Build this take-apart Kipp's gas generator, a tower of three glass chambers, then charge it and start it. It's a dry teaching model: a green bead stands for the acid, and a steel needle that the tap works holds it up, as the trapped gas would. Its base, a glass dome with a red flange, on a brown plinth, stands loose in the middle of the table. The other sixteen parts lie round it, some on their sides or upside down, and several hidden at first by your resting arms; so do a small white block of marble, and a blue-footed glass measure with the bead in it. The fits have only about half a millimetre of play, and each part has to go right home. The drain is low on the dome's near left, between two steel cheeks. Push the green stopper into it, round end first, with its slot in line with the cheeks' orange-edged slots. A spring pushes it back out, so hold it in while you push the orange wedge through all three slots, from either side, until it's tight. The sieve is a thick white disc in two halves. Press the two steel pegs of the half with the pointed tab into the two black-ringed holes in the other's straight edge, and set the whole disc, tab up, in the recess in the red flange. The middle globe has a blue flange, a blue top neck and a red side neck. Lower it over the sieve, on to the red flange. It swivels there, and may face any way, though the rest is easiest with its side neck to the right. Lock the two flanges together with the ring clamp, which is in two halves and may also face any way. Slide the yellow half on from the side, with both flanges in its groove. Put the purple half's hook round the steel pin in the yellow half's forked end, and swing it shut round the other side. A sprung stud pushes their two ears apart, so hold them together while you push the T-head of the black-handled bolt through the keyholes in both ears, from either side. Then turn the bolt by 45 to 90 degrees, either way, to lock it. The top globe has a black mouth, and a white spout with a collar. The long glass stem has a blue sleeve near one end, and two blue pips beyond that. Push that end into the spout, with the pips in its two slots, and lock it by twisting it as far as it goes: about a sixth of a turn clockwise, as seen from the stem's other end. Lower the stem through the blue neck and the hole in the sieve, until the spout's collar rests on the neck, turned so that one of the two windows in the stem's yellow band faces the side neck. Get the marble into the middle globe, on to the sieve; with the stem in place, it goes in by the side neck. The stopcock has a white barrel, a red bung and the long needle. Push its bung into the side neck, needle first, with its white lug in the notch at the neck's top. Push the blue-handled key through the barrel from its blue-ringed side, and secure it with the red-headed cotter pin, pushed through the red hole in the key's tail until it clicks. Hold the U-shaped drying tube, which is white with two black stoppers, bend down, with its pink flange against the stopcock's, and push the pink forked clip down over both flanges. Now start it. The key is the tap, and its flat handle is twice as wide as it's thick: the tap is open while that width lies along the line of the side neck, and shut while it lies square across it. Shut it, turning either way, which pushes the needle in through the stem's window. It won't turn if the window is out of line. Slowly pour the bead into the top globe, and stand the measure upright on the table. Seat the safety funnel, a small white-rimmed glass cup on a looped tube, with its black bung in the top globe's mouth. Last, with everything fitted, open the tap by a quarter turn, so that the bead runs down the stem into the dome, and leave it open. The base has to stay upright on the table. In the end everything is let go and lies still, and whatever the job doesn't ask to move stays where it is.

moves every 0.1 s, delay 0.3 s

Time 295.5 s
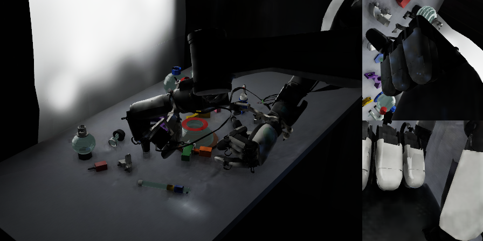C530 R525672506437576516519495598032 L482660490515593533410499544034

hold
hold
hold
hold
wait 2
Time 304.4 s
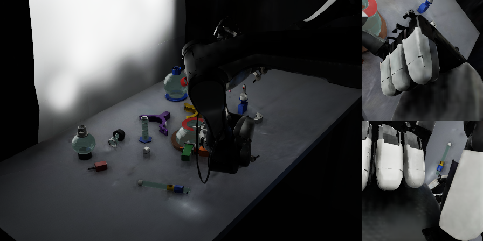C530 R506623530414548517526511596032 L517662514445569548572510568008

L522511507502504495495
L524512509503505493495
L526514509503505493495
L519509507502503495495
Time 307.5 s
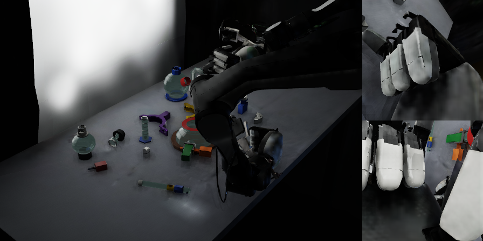C530 R517633545432572514529509595044 L540676518466573559582492557020

R516510527500502491511 L505485494
R519512528499502488510 L501491499
R517511524500501490509 L500493501
R517510527501501490509 L500493502
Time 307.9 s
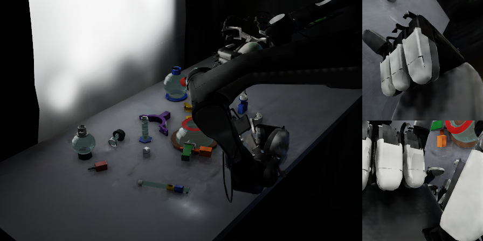C530 R523638553445582512531507595050 L542671514466573559582492557021

R520512527499502487508 L500493502
R517510523500502490507 L500495502
R517509524500502491505 L500497501
R518510522499502489500 L501498500
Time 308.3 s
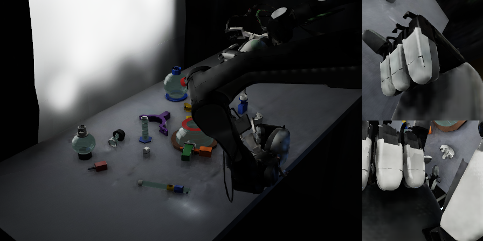C530 R530643562460591511533503594056 L542670514466573559582492557021

R517510521500501490500
R510505515501501495500
R509504512500501495500
R509505510499501494500
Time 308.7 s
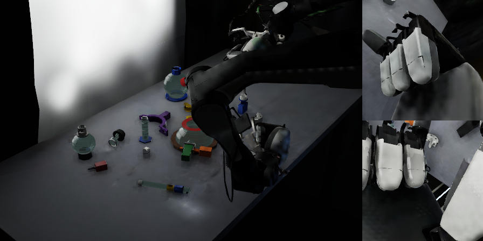C530 R537647570474596511536499593057 L542670514466572560582491557021

R508505510500501495500
R506504508500500496500
R506503506500500497500
R505502506500501497500
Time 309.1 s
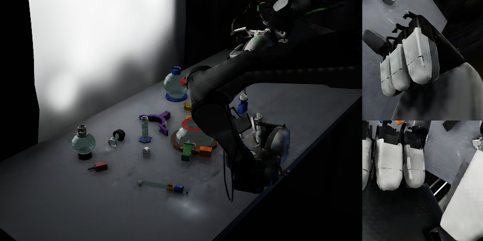C530 R541649575481597511537496593057 L542670514466572560582491557021

R505503505499501497500
R505503505499500497500
R505503505
R502502502
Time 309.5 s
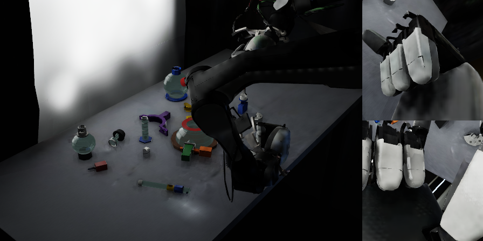C530 R543650577485598511537495593057 L542670514466572560582491557021

hold
hold
hold
hold
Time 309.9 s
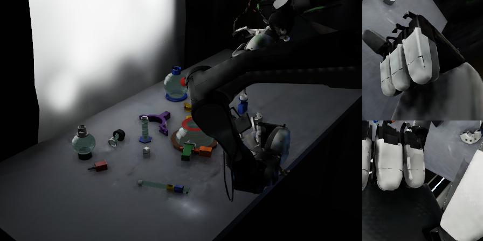C530 R544650578487599510538495593057 L542670514466572560582491557021

hold
R505508494500499499500
R510516488500498498500
R516524483499496497500
R519528480499496497500
R519529481499497497500
R520530480499496497500
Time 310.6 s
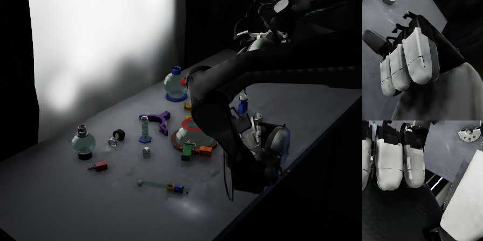C530 R546655575487599510534495594057 L542670514466572560582491557021

R518528481498496497500
R517526483498497497500
R510516489
R507514493
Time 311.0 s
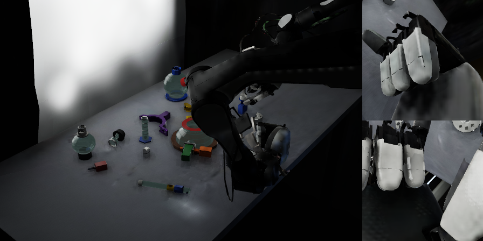C530 R553665568489599508529495596057 L542670514466572560582491557021

R505514495500499499500
R505515495
R505513496
R503509498
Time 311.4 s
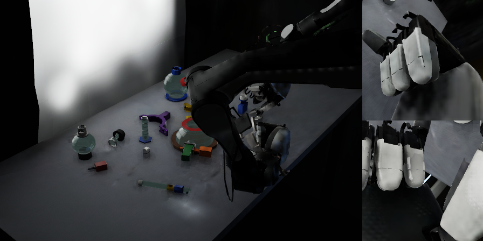C530 R556671565490599507527496596057 L542670514466572560582491557021

R502508499
R501508499
R500509499
R500509499
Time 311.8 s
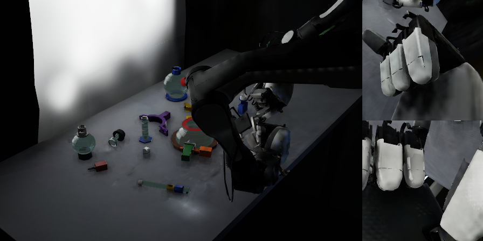C530 R557675563491599506526496596057 L542670514466572560582491557021

R500507500500500499500
R500504500500500499460
R500501500500500500460
R500501500500500500460
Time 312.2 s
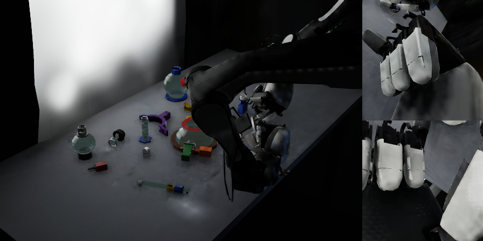C530 R557678563491599507526496596057 L542670514466572560582491557021

R500501500500500500461
R500501500500500500461
R500501500500500500461
hold
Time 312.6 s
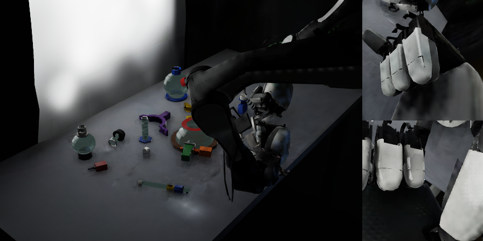C530 R557678563491599506526496596043 L542670514466572560582491557021

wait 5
R500493500 L490496502499499500500
R499486501 L480492504498497501500
R493478499497503502490 L468488504497494503505
R486472496494506504490 L462486503497493503505
R483470495493507505490 L462486502497493503500
R481472491492506505490 L461487501496493503505
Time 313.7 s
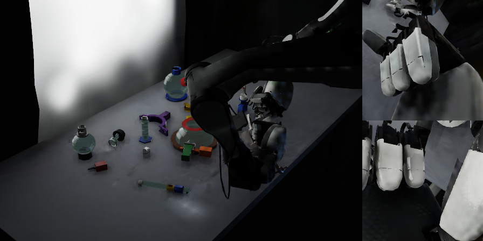C530 R557676563492600506527497596043 L536667515464573557580493560021

R479473488490506506490 L461487501495493502505
R478474487490506506490 L461487501496492502505
R478476486490506506490 L460488501496492502505
R477477486489506506490 L460491500496492501505
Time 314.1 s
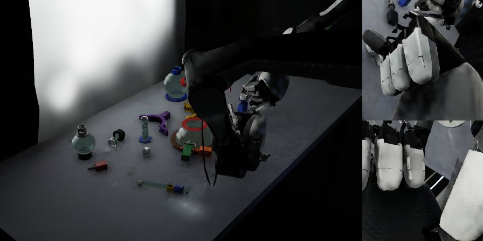C530 R550667559487599496536509593043 L522663515458576549574498567022

R477477485489506505490 L458491501496491501505
R485484491493504504490 L471494500498494501505
R484484489493503504490 L471494501498494501505
R481482488491505505490 L467495501498492499505
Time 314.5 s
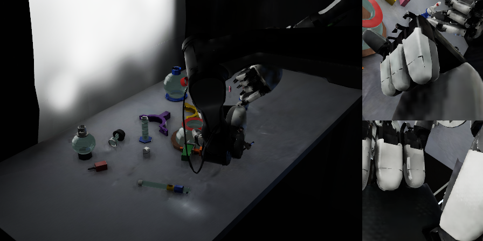C530 R543659556480597485543523587043 L509660516454579540566501575023

R477478486489506506490 L461494501498491499505
R477477484488505505490 L457493502499490500505
R477477485487505505490 L456494503499490500505
R478478487488505505490 L460495503500491499500
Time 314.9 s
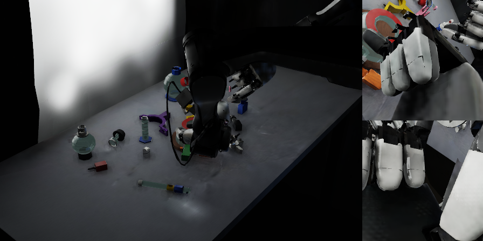C530 R536654552474593476548535581043 L498659516452581533559502581023

R475477487487506505490 L475496502500495500500
R472475487485508506490 L489498501
R479481490489505505490 L497500500
R480482490488505503490
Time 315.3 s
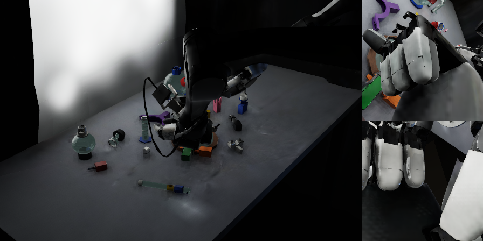C530 R528647547467587463552549570043 L484657517450582527549501587024

R476480490486506504490
R481482493490505504490
R482487495491504503490
R481489497490505503490
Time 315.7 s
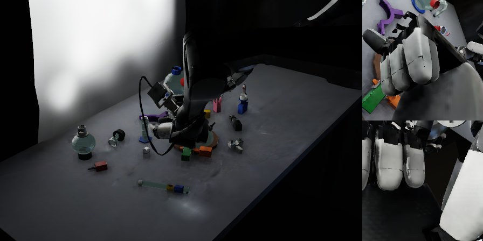C530 R519640543459578452555563555043 L483657517449582527549502587024

R480488498489506503490
R487491497493503502490
R490495500495503502490
R490497503496504502490
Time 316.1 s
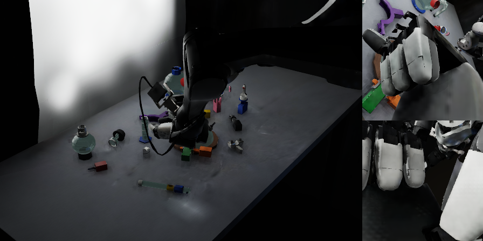C530 R513638542454570446557570543043 L483657517450582527549502587024

R490498504496503502490
R492499502496502502490
R492499503496503502490
R492499503496503501490
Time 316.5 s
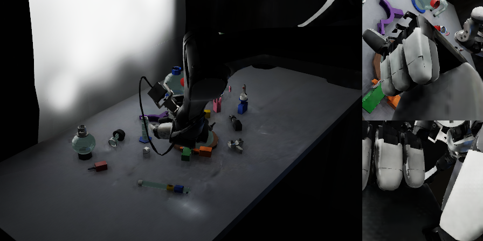C530 R509637543450567445557573537043 L483657517450582527549502587024

R492498503496503501490
R495497502497502502490
R498497501
R499496501
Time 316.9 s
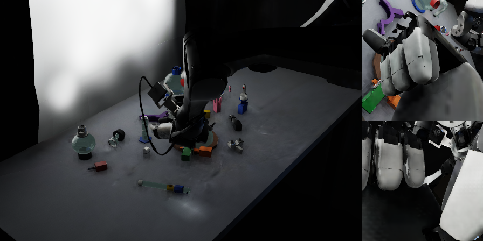C530 R506638544448564443559575531043 L483657517450582527549502587024

R499496502
R500495502
R500496502
R500498501
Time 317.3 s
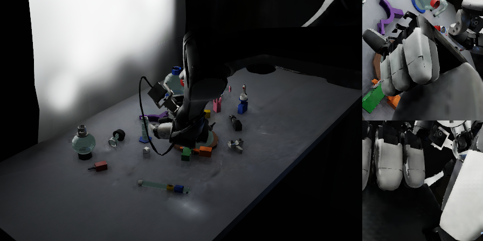C530 R505638543447563443558576530043 L483657517450582527549502587024

hold
hold
hold
L501494500503499500500
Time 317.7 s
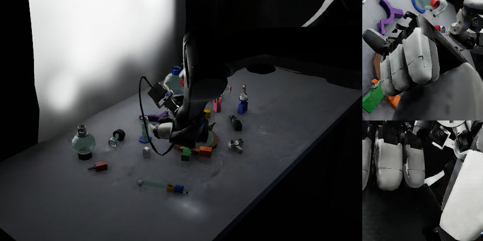C530 R505638543447562443558576530043 L483657517450582527549502587024

L501488499506498499500
L503477501512498497500
L504469502516497496500
L506466502518497497500
L509467502518498498500
L517472504517500498500
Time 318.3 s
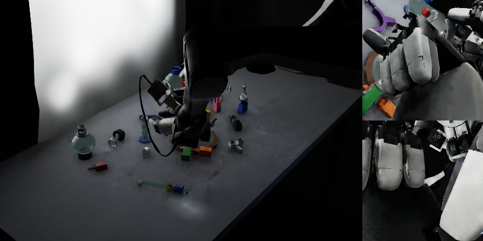C530 R505638543447562443558576530043 L484649518451580536545487588024

L522475506517501499500
L528480508518503500500
L535484511518505500500
L525494507510504499500
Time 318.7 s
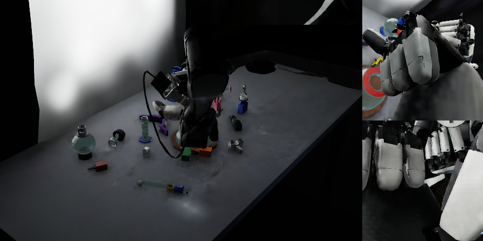C530 R505638543447562443558576530043 L488636519451569554543466583024

L526499509509504499500
L529499512512504501500
L526500511511503500500
L525506516511502498500
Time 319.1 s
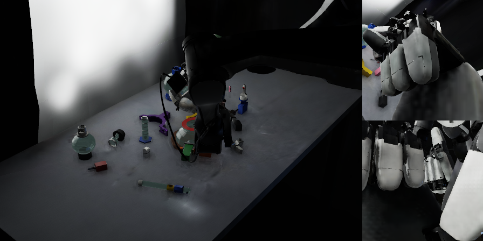C530 R505638543447562443558576530043 L498632522453557567548452574024

L524506520512501498500
L518506516509500498500
L511509517507499497500
L502509518507497497500
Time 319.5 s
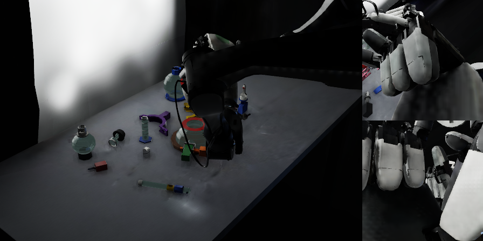C530 R505638543447562443558576530043 L507632527455545577550441564024

L499507514505497498500
L499506513
L497506511
L493505510
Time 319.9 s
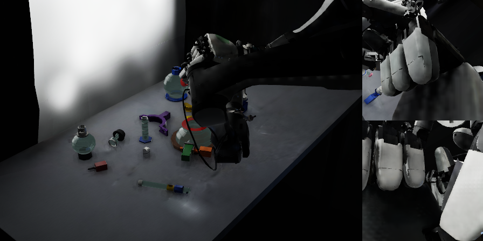C530 R505638543447562443558576530043 L509635533455541579546435560024

L494505508500498500500
L495504507
L497503507
L496503507
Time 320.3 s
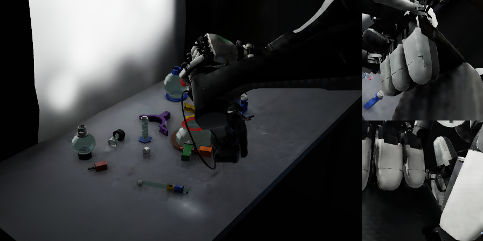C530 R505638543447562443558576530043 L508637537454540579545434560024

L496503506
L497503505
L498501503500500500474
L499500501500500500474
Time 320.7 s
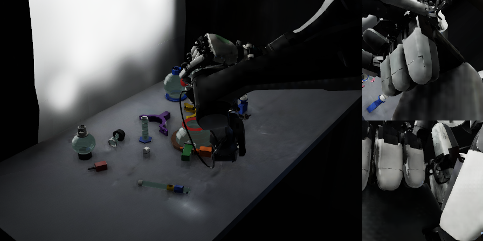C530 R505638543447562443558576530043 L507638540454540579545434560024

L499500500500500500485
L500500500500500501489
L500500500500500501489
L500500500500500500489
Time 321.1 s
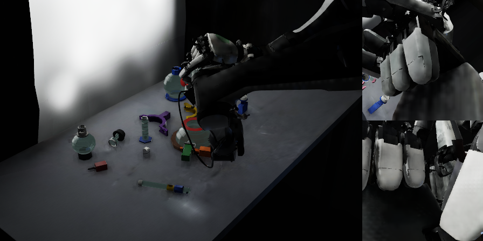C530 R505638544447562443557576529043 L506638540454541579545434560014

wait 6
R500499500500500500522
R500500500500500500522
R500500500500500500518
R500500500500500500511
R500500500500500500508
R500500500500500500506
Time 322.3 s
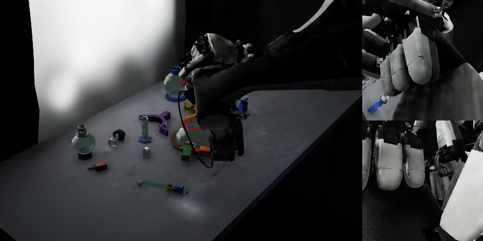C530 R505638544446562443557576529051 L506638540454540579545434560014

R500500500500500500505
R500500500500500500505
hold
hold
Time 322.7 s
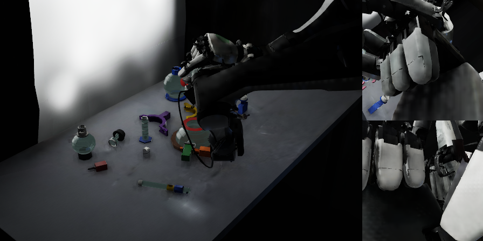C530 R505638544446562443557576529055 L506638540454540579545434560014

hold
R506492506
R511484512
R517477520
R519474526
R513482519
R505491511
R501497503
